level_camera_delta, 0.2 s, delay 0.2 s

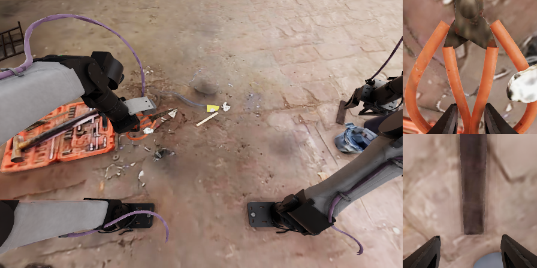R 587 485 302, 5 99 9, 87 0 -49, 52. L -227 452 214, 6 100 1, 55 -2 -83, 22. Camera 554, 0 92 38, 100 0 0

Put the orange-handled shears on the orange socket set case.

R505466504505500494500 L499486502504501499478
